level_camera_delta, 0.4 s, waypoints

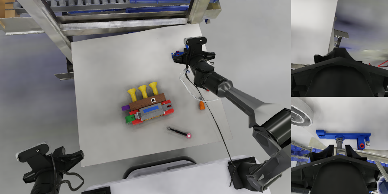R 195 705 404, 0 63 78, -99 9 -7, 27. L -260 601 -7, -23 82 52, -92 -1 -39, 0. Camera 750, 1 96 27, 100 -1 0

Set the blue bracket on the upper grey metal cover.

R500501500500500500473 L500500500
